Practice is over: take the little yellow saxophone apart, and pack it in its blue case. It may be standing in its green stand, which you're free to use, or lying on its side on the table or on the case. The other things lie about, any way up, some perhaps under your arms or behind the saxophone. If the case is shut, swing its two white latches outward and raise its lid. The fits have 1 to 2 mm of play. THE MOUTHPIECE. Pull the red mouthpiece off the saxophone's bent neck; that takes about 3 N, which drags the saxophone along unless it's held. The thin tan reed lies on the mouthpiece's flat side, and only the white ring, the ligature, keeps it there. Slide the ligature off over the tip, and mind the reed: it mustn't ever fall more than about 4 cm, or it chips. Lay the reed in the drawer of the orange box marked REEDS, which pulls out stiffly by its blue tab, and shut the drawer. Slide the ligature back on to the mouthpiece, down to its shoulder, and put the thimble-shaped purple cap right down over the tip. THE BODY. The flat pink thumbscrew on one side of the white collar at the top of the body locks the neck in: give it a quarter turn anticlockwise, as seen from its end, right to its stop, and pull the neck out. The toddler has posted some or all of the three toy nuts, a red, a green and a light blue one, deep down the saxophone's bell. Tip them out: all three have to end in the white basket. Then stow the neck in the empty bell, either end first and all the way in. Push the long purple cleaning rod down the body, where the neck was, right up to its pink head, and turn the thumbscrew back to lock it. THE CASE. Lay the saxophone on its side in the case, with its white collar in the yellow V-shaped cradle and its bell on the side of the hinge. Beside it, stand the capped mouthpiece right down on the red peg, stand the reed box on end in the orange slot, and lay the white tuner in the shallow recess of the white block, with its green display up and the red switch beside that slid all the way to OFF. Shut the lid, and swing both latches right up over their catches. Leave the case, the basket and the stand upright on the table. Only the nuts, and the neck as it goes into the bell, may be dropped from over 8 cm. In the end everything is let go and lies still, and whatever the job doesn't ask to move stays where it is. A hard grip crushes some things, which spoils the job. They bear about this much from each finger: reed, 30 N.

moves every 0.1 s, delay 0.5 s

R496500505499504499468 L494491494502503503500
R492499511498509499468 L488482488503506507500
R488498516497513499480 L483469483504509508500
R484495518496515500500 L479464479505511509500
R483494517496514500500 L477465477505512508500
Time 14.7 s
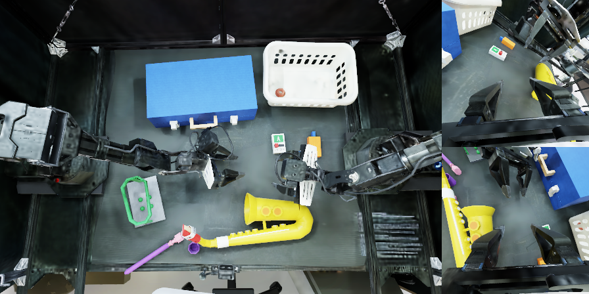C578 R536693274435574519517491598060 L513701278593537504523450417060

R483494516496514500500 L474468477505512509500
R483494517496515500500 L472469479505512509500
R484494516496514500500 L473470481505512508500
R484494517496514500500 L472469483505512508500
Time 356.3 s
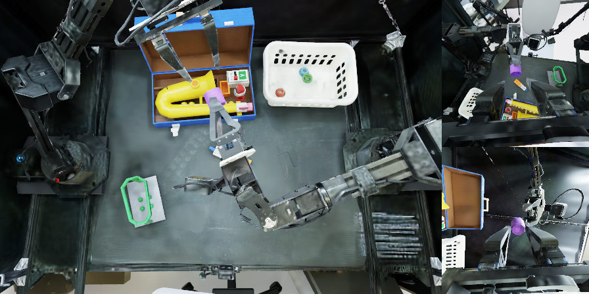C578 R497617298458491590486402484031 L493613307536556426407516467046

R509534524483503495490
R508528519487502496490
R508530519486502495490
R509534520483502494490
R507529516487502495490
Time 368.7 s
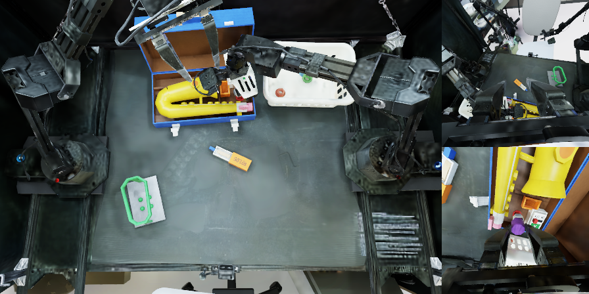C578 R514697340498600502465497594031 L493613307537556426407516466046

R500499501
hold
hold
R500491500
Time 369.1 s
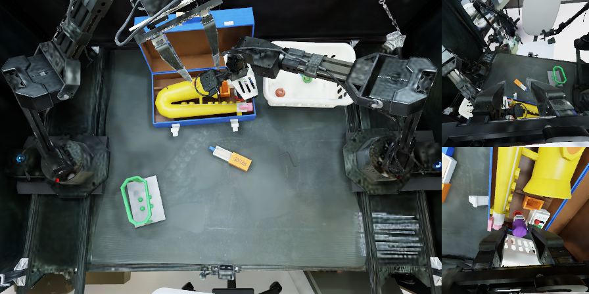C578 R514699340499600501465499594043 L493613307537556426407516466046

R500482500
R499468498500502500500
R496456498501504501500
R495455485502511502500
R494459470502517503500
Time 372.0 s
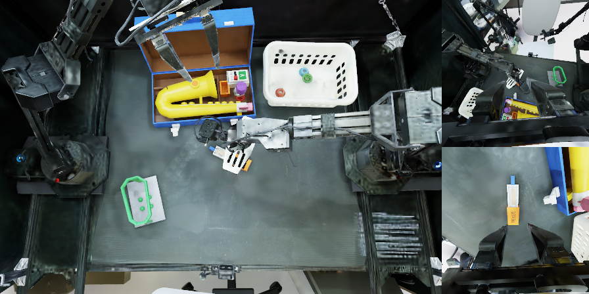C578 R513699288500600500541500591043 L493613307537556426407516466046

R500506495
R501504496
R501503497
R501503497
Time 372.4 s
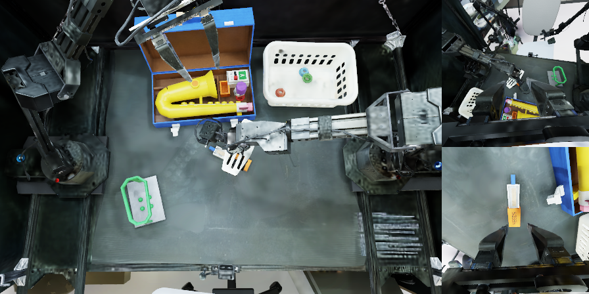C578 R513702287500600500543500590043 L493613307537556426407516466046

R501503497
R501502497
hold
hold
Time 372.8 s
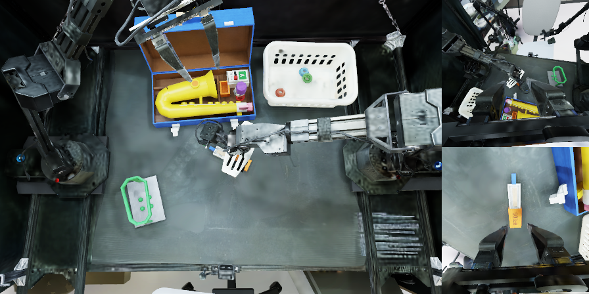C578 R513703286500600500544500590043 L493613307537556426407516466046

hold
hold
hold
hold
R500510498501500500507
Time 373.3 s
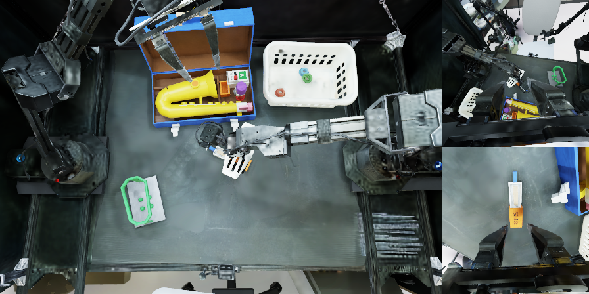C578 R514703285500600501544499590043 L493613307537556426407516466046

R500518497503500499507
R500517497503499499500
R500515498
R500514500
R500514501
R500509501
R500507501
R500507502
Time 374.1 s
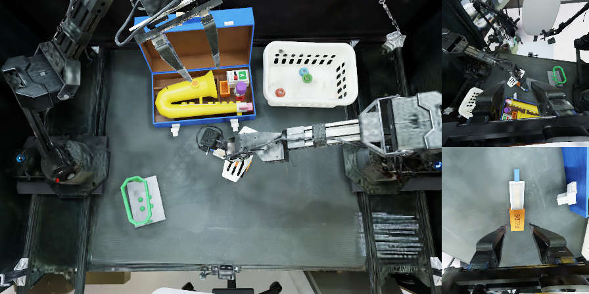C578 R514708284501600503543497590050 L493613307537556426407516466046

R500508501
R500509501
R501509502
R501506501
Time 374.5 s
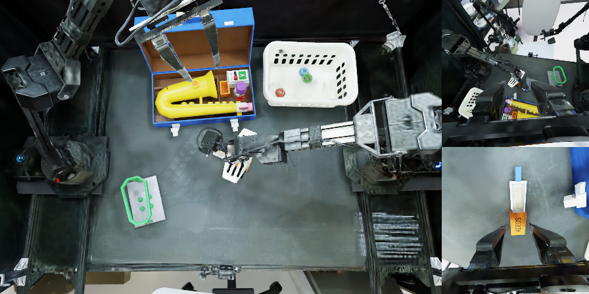C578 R514712284501600504543496590050 L493613307537556426407516466046

R500503501
hold
hold
hold
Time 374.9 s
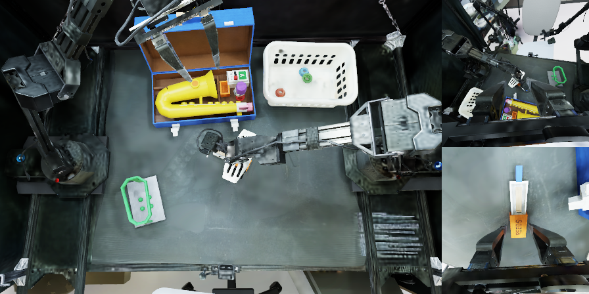C578 R514714284501600504543496590050 L493613307537556426407516466046

hold
hold
hold
hold
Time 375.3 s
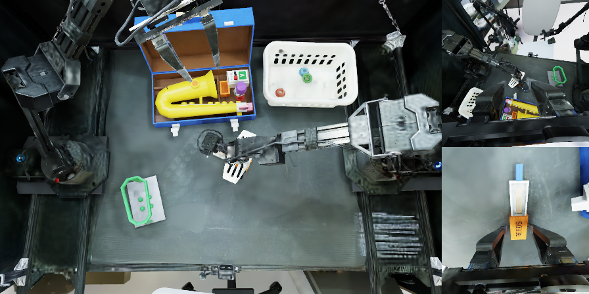C578 R514716284501600504543496590050 L493613307537556426407516466046

R500500501500500500460
R500500501500500500460
R500500501500501500463
R500500500500500500466
R500500500500500500466
R499500500500500500466
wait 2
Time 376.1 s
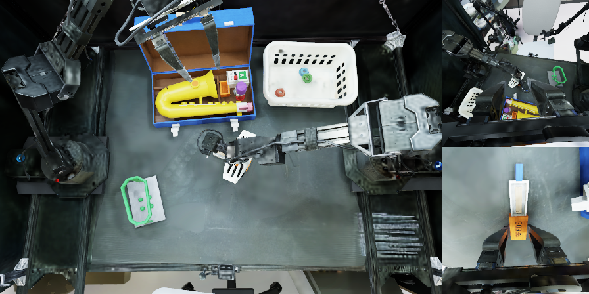C578 R514716284501600504543496590035 L493613307537556426407516466046

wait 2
R500492500 L498502496500496500478
R500484500 L497504491499493499478
R500469500502498503490 L493503484499487498487
R497457499503497507490 L492503478498483497500
R496460499502497508490 L493503480499487498500
R499460495503495508490 L494505481499488498500
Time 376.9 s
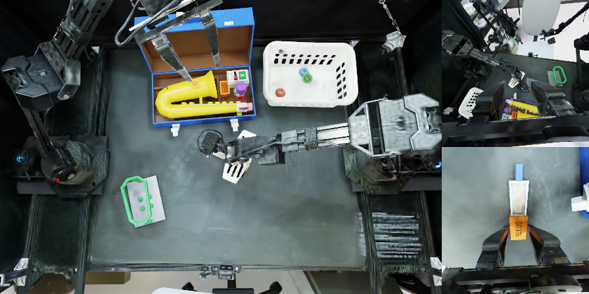C578 R514716284501600504543496590035 L493613307537556426407516466042

R502459493504494508490 L494506482498487498500
R505456492504494508490 L494506482498486498500
R506455491504494508490 L495506481498486498500
R507455493504494508490 L496507482497486499500
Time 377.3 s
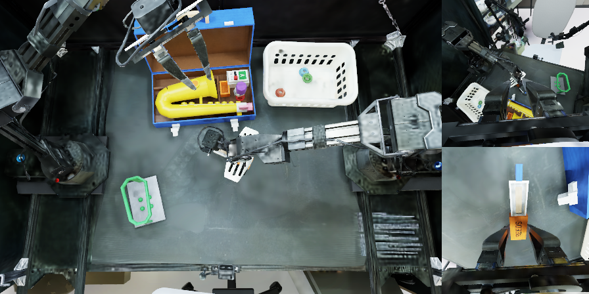C578 R514708285500600506542495591035 L492615302549554432414516451025

R507456493504494507490 L496508482497486499500
R506456492504495507490 L497508483497486499500
R506456492504495507490 L498509483498486498500
R504454492503495508490 L498508485498486498500
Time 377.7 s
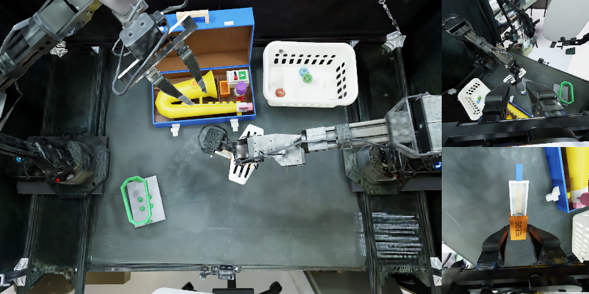C578 R514697284492599509538495592035 L490617297559552438422517439025

R503452492503495508490 L499508486498486498500
R503451492503495508490 L500509487497485499500
R503453492504495507490 L500509488498486499500
R503452491503495507490 L501509488498486499500
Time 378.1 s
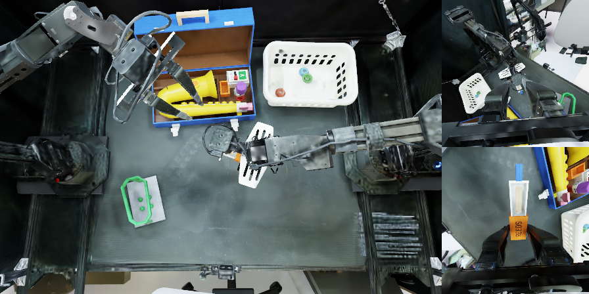C578 R517681282483598513532493594035 L489619291571549450436516425025

R503453491503495507490 L502509490499486498500
R503455493503495507490 L503509491499487498500
R502466495502497506490 L503507494500491499500
R501472495502497505490 L504506497501493499500
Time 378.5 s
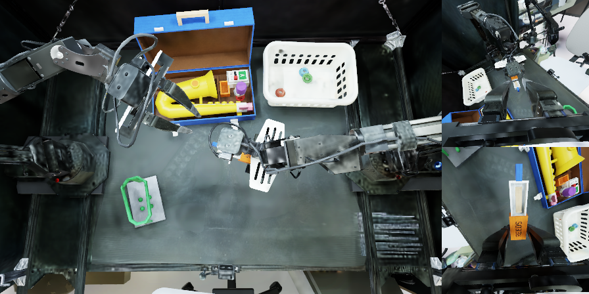C578 R519667280476596516529492595035 L488621286580546462451515414025

R501474495502497505490 L505506499501494500500
R501474495501497505490 L505506498500495500500
R501478496501498504490 L505506497500496500500
R500481497501498503490 L504505498501496500500
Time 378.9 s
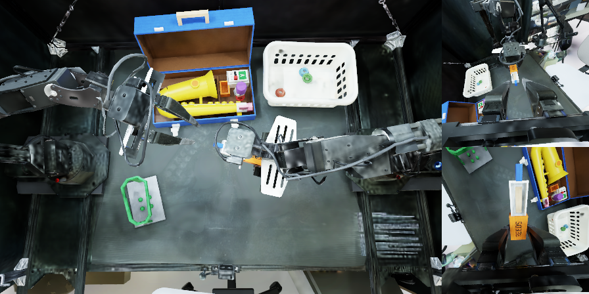C578 R521654277470594518525490596035 L489624282586543475466513407025

R500483496501498503490 L504505499501497500500
R500484496501498503490 L503505499
R500485497501498503490 L503504499501498500500
R500484497501498504490 L503504499
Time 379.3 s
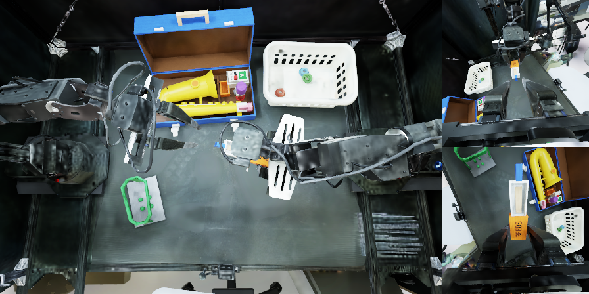C578 R521648276466592518523489597035 L490624281588543481473512405025

R500485497500498504490 L503504498501498500500
R500489497500498503490 L503504499
R499492498 L502504499
R499493498 L502503499
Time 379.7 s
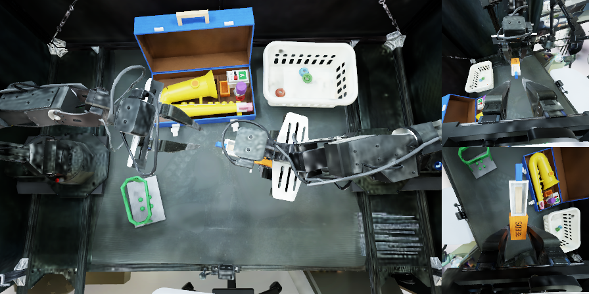C578 R522644276465592519522488597035 L490625281589542484477512403025

R499493498 L502503499
R499493498 L502503499
R499494498 L502502499
R499495499 L501504500
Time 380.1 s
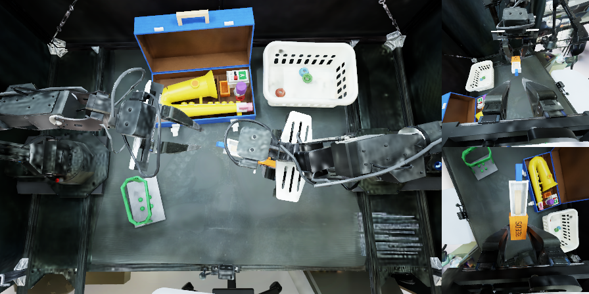C578 R522641276463591519521488597035 L491626281590542486479512403025

R499497499 L502503501
L501503500
hold
hold
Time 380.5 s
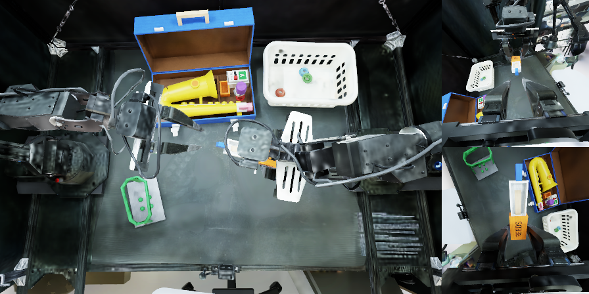C578 R522641275463591519521488597035 L491626280590542487480513403025

hold
L504500497497500499500
L508499495494501498500
L513502495495501498500
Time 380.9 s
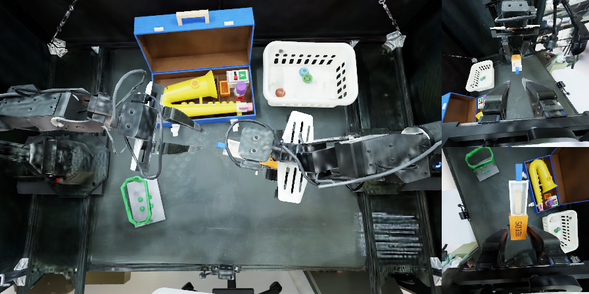C578 R522640275462590519520489597035 L491626280590542487479513403025

L515505497
L514504498
L509500499
L508497499
L507495497
L508495497
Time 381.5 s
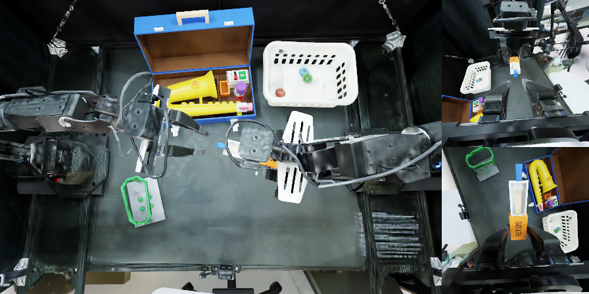C578 R522639275461590519520489597035 L494627279590540484479508403025

L509495497
L509494498
L507494498
L504493498
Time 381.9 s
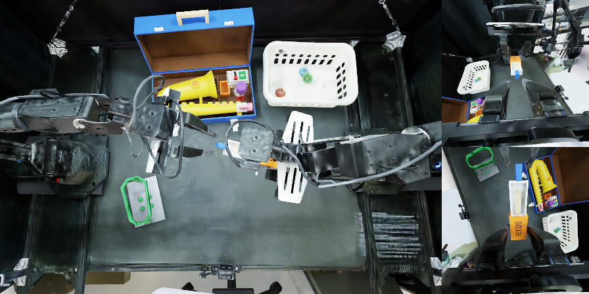C578 R522639275461590519520489597035 L497630279590541484479507402025

L502491498
L502492498
L501491498
L501492498
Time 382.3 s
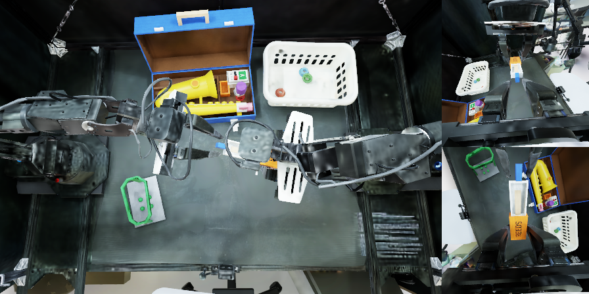C578 R522639275461590519520489597035 L500632278590541484479507402025

L501493500
L500496500
L500498500
hold
hold
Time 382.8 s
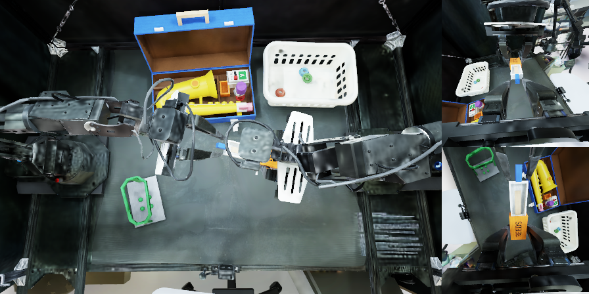C578 R522639275461590519520489597035 L501631278590541484479507403025

L500500500500500500476
L500500500500500500476
L500499500500500500488
L500500501500500500493
L500499501500499500493
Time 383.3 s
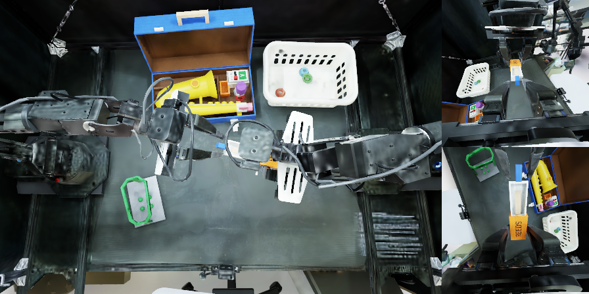C578 R522639275461590519520489597035 L501630278590540484479508403025

L500499501500499500493
hold
hold
hold
